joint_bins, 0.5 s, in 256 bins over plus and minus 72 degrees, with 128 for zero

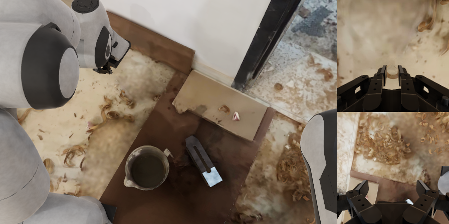R joints -8 -42 -12 -161 -9 119 33, 295 -339 260, 0 0 -100, -100 0 0, 85. L joints 5 22 2 -135 -3 157 71, 509 302 30, 1 0 -100, -96 26 -2, 20. Camera 59 -19 946, 34 8 -94, 24 -97 0

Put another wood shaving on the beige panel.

128 128 128 128 128 128 128 255 111 120 122 123 132 125 102 0
